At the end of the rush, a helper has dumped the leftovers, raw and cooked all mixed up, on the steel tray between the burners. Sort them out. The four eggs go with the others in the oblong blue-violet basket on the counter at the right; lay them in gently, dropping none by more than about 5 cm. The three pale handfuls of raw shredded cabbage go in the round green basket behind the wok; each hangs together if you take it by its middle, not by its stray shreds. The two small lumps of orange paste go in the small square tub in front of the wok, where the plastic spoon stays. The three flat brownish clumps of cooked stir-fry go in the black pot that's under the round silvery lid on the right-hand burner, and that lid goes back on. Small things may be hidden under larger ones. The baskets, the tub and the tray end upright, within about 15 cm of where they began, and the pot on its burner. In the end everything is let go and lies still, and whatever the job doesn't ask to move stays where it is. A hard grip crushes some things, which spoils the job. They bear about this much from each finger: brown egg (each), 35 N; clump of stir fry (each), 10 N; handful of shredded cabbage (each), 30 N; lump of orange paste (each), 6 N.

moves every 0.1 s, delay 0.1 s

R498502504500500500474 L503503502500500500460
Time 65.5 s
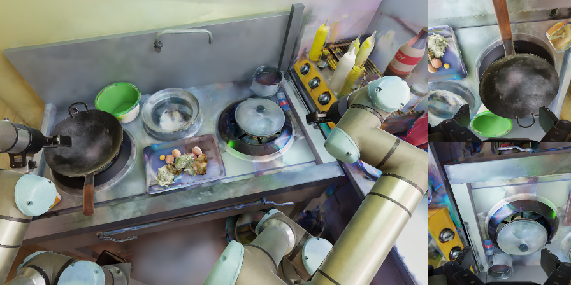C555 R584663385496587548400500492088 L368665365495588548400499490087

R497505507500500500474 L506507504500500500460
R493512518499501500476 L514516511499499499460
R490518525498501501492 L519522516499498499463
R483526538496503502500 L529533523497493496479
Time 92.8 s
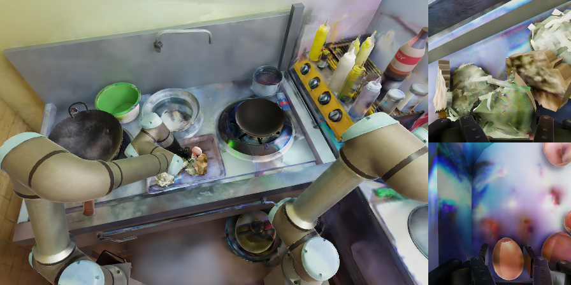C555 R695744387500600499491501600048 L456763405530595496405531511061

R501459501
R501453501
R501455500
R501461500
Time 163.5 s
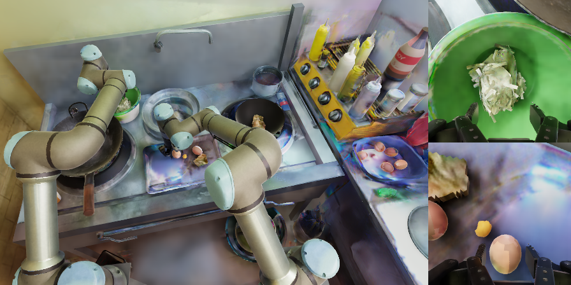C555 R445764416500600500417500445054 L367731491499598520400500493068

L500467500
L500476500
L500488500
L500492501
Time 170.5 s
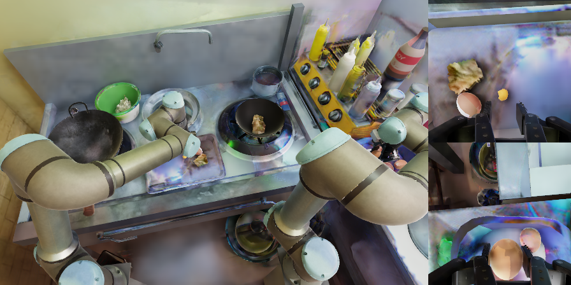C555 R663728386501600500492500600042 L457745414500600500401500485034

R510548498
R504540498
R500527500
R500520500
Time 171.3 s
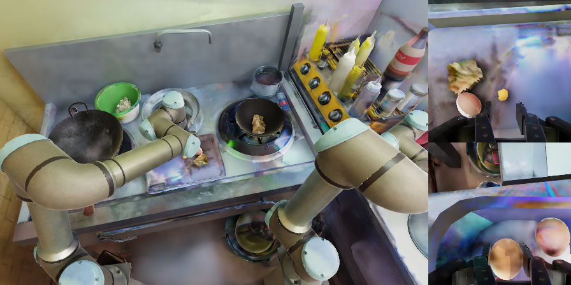C555 R665745385500600500492500600042 L457745414500600500401500485034

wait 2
R500501500500500501506 L500504500
R500501500500500501506 L500508500
R500501500500500500506 L500520500499501500500
L499528500499503500500
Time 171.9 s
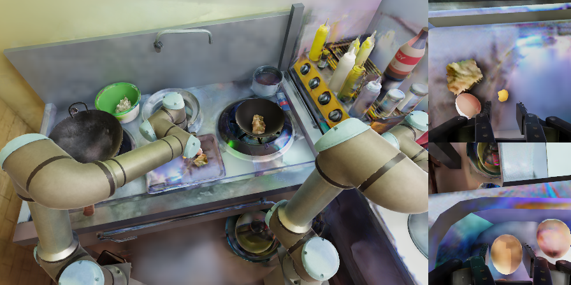C555 R665745385500600500492500600047 L457748414500600500401500485034

R500496500 L499537500
R500492500 L499539500
R500480501 L499534500
R501472501 L499526500
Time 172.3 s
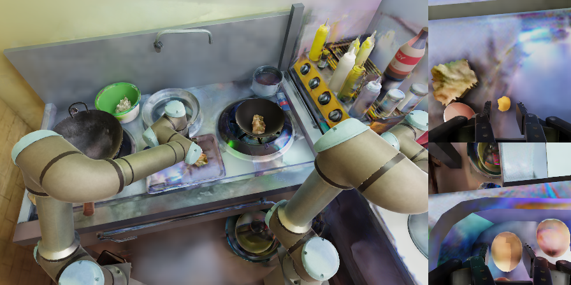C555 R665743385500600500492500600047 L457761414500600499401500488034

R500460501 L499517500
R500456500 L499513500
R500457500 L499507500
R501463501 L500503501
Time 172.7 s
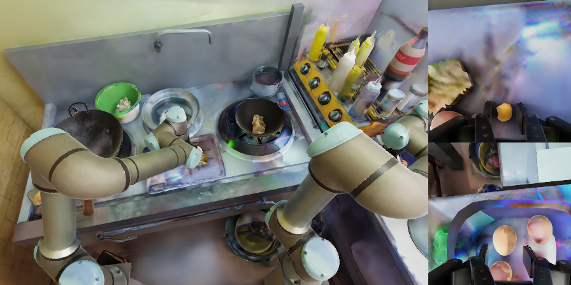C555 R665729385500600500492500600047 L456766414500600499401500488034

R501475501
R501482501
R500492500
R500495500
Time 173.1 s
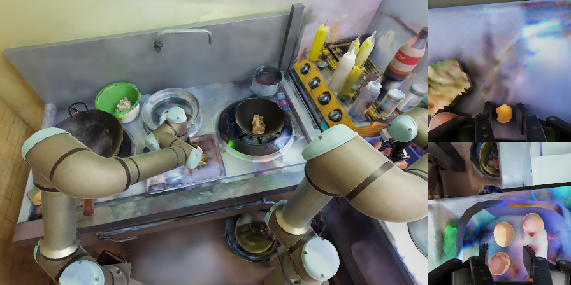C555 R665722385500600500492500600047 L456767414500600499401500488034

hold
hold
hold
hold
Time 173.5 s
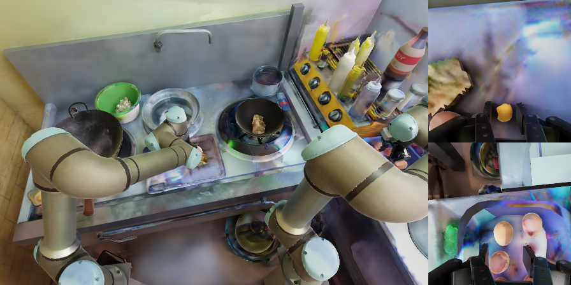C555 R665721385500600500492500600047 L456766414500600499401500487034

L500500500500501500483
L500500500500501500483
L500500500500500500484
hold
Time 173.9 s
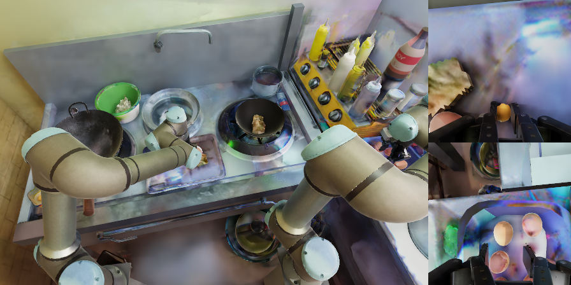C555 R665721385500600500492500600047 L456766414500600499401500488018

hold
hold
hold
L500494500
L500487500
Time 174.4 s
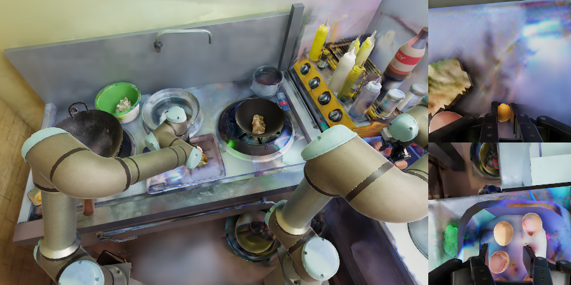C555 R665721385500600500492500600047 L456766414500600499401499488018

L500488500
L500493500
hold
hold
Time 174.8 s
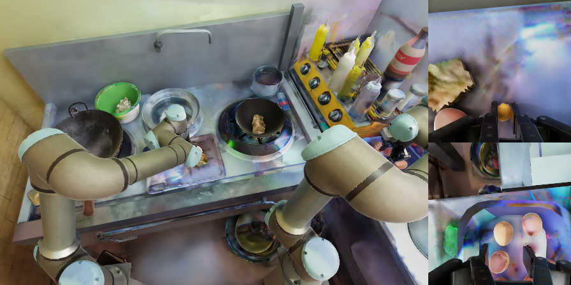C555 R665721385500600500492500600047 L456764414500600499401499488018

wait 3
L500496500
L500492500
L500493500
L501496501
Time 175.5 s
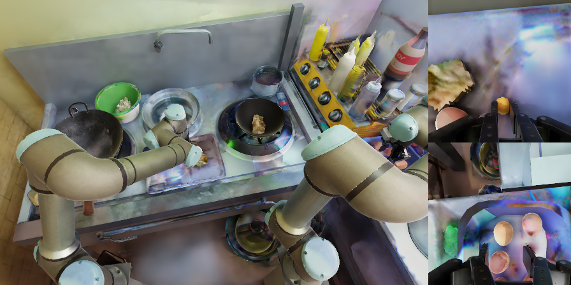C555 R665721385500600500492500600047 L456761414500600499401500488018

hold
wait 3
L500501500500500500508
L500502500500500500508
L500511500500500500508
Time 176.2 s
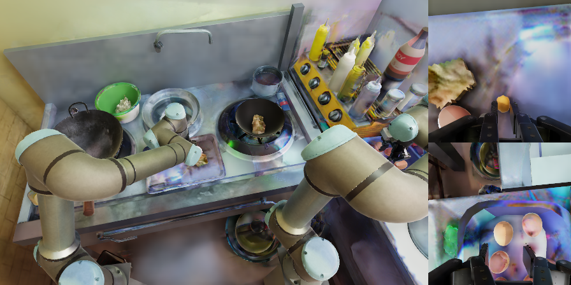C555 R665721385500600500492500600047 L456761414500600500401500488025

L499521499
L499519499500500500491
L499509499500500500491
L500501500500500500491
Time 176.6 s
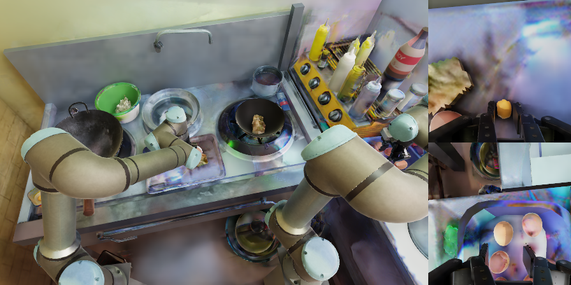C555 R665721385500600500492500600047 L456766414500600500401500488018

hold
hold
hold
L499495499
L499489499
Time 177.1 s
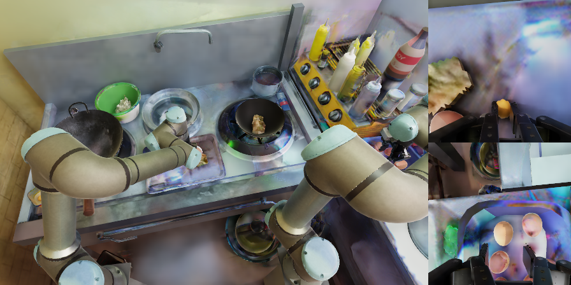C555 R665721385500600500492500600047 L456766414500600500401500488017

L500489499
L501493501
L501498501
L501498501
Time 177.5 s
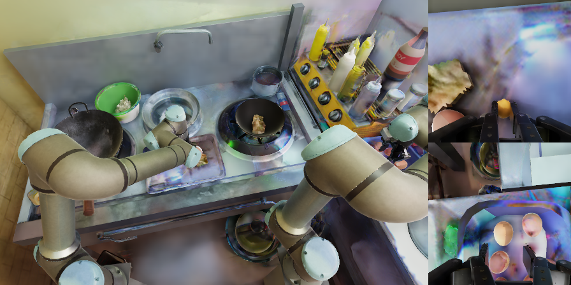C555 R665721385500600500492500600047 L456764414500600499401500488017

L501498501
L501498501
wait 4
L500501500500500500507
L500501500500500500507
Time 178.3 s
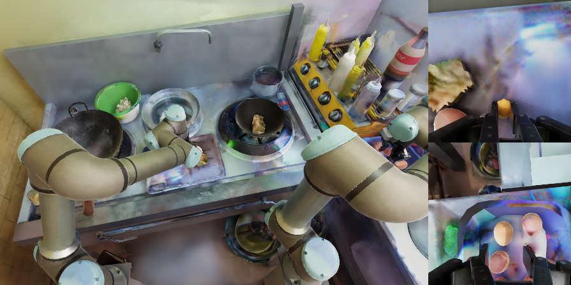C555 R665721385500600500492500600047 L456764414500600500401500488017

L500507500500500500507
L500512500
L499512499500500500492
L499507499500500500492
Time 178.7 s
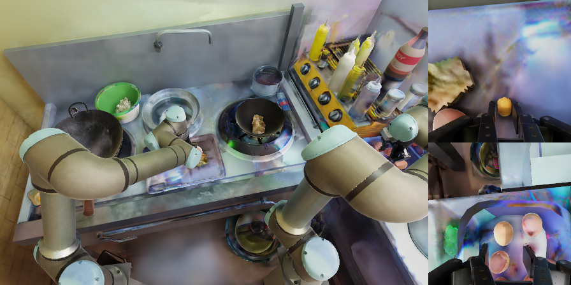C555 R665721385500600500492500600047 L456766415500600500401500488024

L499503499500500500492
L499502499
L499502499
L499502499
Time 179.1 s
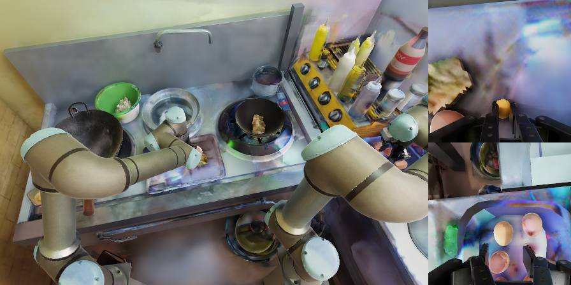C555 R665721385500600500492500600047 L456767414500600500401500488016

hold
hold
L500495500
L500488500
L500489500
L500493501
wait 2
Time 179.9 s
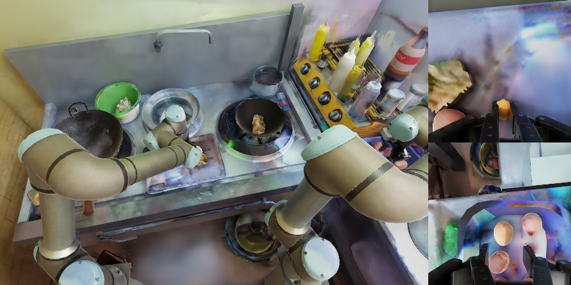C555 R665721385500600500492500600047 L456764414500600500401500488016

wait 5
L501500500500500500508
L500501500500500500508
L501506500500500500507
L501511500
L500511499499500501491
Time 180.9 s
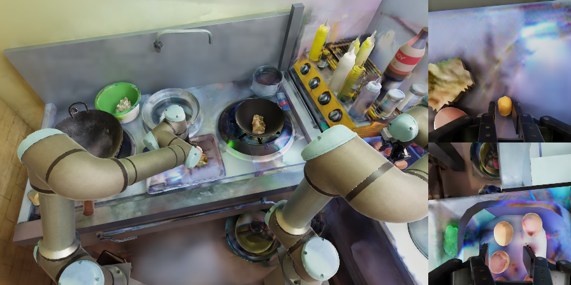C555 R665721385500600500492500600047 L456765415501600501401501488023

L499507499499500501491
L500502499499500501492
hold
hold
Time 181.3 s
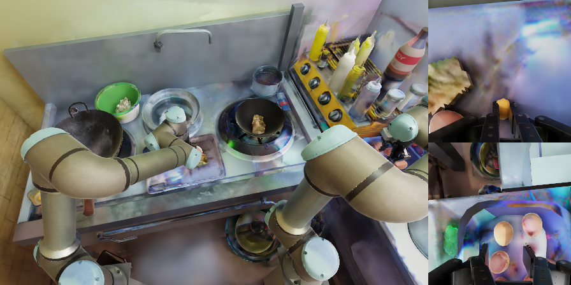C555 R665721385500600500492500600047 L456766414500600500401500488015

L500502499
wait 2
L500495499
L500489499
L500489500
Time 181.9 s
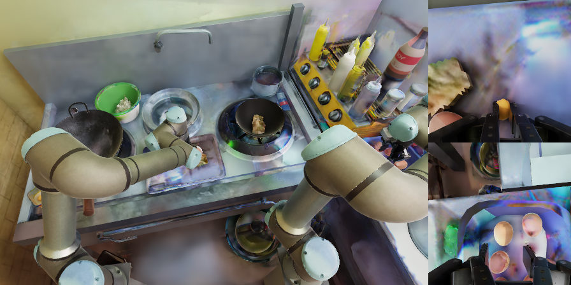C555 R665721385500600500492500600047 L456765414499600499401499488015

L501493501
L500498501
hold
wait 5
R495498501500500500528 L500494500
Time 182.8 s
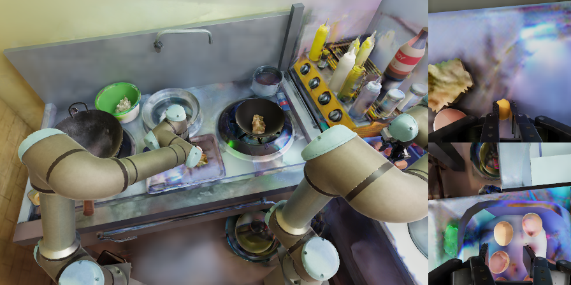C555 R665721385500600500492500600047 L456764414500600499401499488015

R490497502500500500528 L500489500
R476493504500499500526 L500474500
R466491505500498501514 L500463500
R448490507500495500500 L500444500501501500500
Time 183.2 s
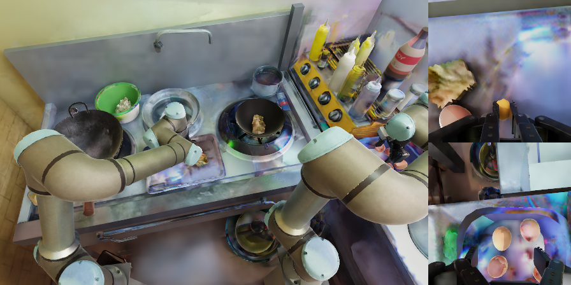C555 R658719386500600500491500600075 L456756414500600499401499488015

R438492509500493500500 L499434500500502500500
R426494511500489500500 L492425497500505500500
R425495511499486500500 L485425495500508499500
R422498511499482500500 L468435489500511499500
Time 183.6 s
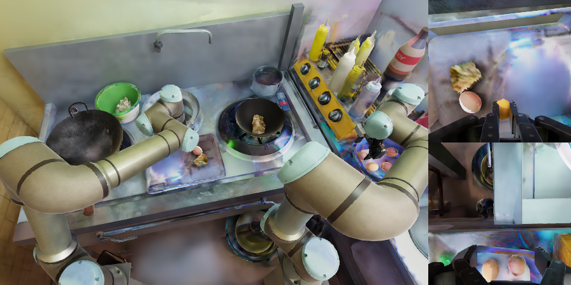C555 R634716389500600500479500598075 L454731413499600500400499493015

R423499510500480500500 L456444486500513500500
R423500510500478501500 L440464480500516500500
R423500511500476500500 L431477478500518500500
R422501511500473500500 L425492475500520500500
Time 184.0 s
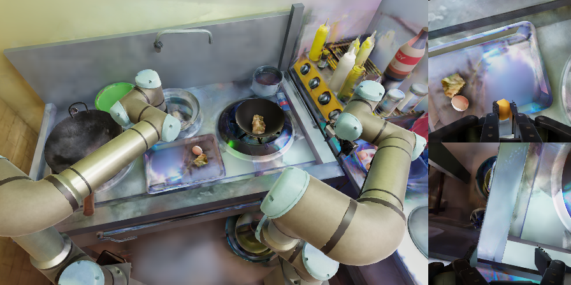C555 R606716392500600500453500588075 L434715407500600500401500512015

R423501510500472500500 L425497475500521500500
R423500511500471500500 L424501474500523500500
R422500511500471500500 L424501475500525500500
R423500511500470500500 L424501475500526500500
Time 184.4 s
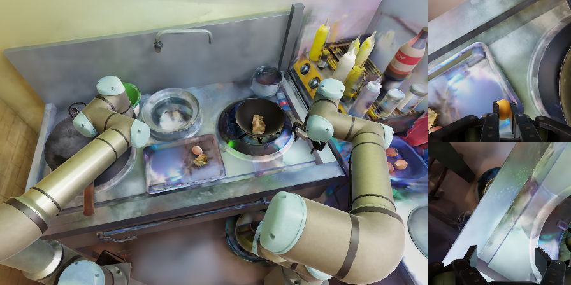C555 R578716395500600500425500566075 L407713397500600500408500540015

R423500511500469500500 L424502475499526500500
R423500512500469500500 L424502475499526500500
R423500512500469500500 L425501475500527500500
R423500512500471500500 L424501475500527500500
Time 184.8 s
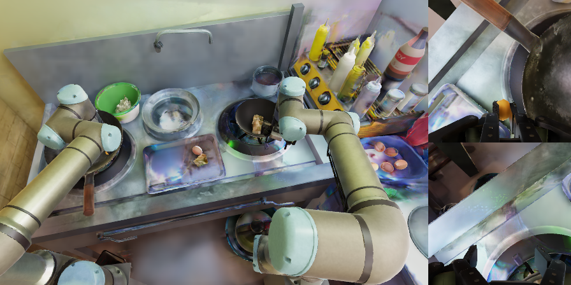C555 R550716398500600500406500533075 L380713388500600500426500568015

R423500512500471500500 L424501475500526500500
R423502512500473500500 L424502475499525501500
R423505512500474500500 L425502474500524500500
R424513511500476500500 L425502474500523500500
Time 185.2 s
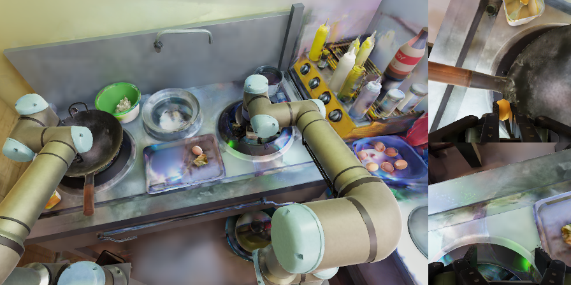C555 R522717402500600500400500499075 L353713378500600500452500588015

R425520511500478500500 L424502474500521500500
R430532510500481500500 L425506475499519500500
R433539510500483500500 L425509476500517500500
R443547508500486500500 L432524479500514500500
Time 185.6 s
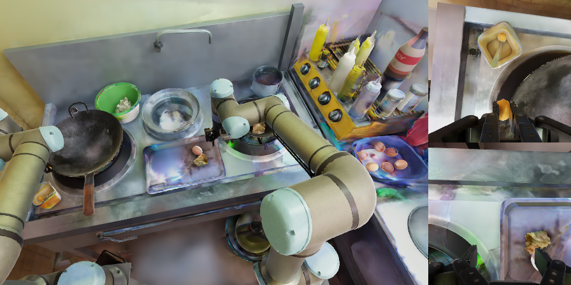C555 R496726404500600500404500474075 L326715368500600500475500597015

R449551507500489500500 L438536481500512500500
R462547505500494500500 L454556485499509500500
R469541504500496500500 L466567487499507500500
R481527503 L484572493500503500500
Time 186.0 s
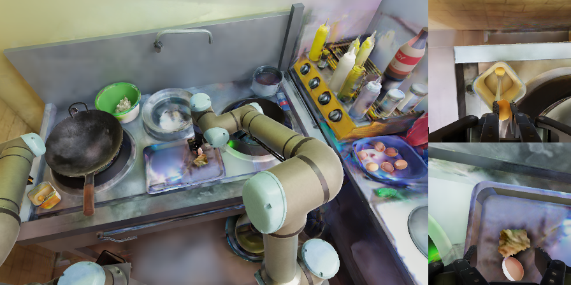C555 R481743406500600500407500464075 L307731362500600500488500599015

R486519502 L492570496
R494508502 L499556499
R497504501 L500545499
L501529499
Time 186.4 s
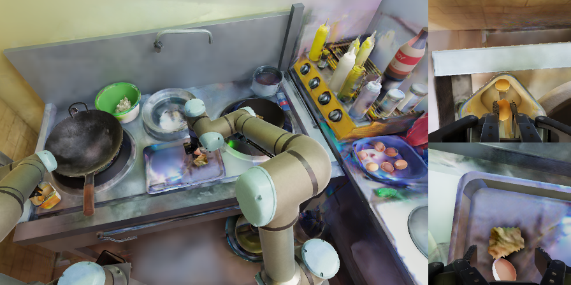C555 R477747407500600500407500463075 L305752361499600501489499599015

L501522498
L501510499
L501505499
L501502499
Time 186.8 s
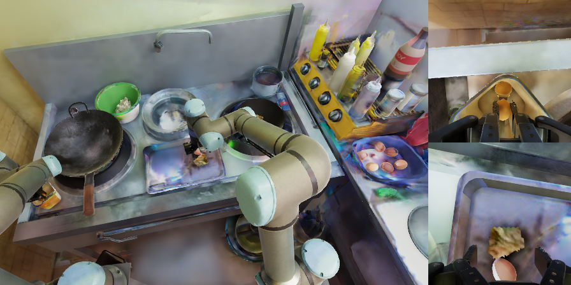C555 R477748407500600500407500463075 L305757361500600501489499599015

L501502499
L501502499
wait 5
R499503501 L500500500500500500511
R498507502 L500500500500500500511
